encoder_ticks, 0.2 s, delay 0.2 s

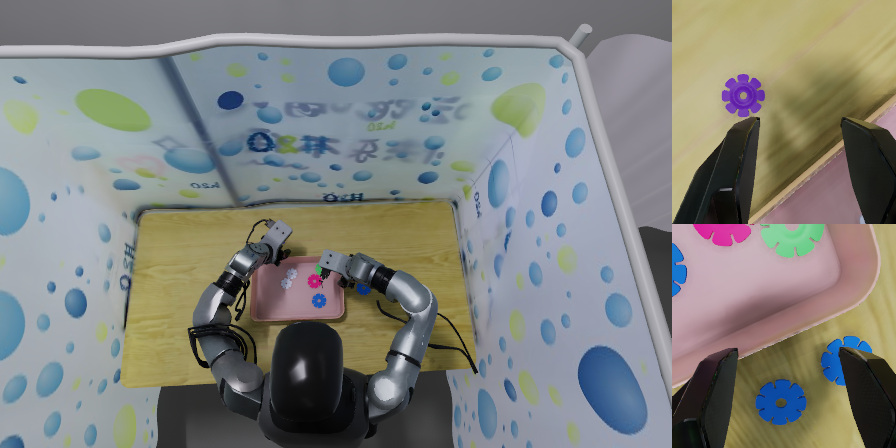R joints -98 -41 89 9 70 56 21, 301 -58 64, 11 20 -97, 94 -35 3, 50. L joints -69 48 -46 18 -57 61 -11, 373 124 63, 41 -32 -85, -60 -80 1, 40. Camera 44 -23 1134, 36 0 -93, 4 -100 2
932,1584,3058,2146,2841,2682,2286,50,1263,2595,1522,2253,1403,2737,1918,40

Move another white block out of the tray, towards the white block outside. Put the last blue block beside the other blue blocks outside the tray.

982,1576,2972,2064,2990,2726,2082,50,1290,2647,1487,2167,1423,2693,1851,40
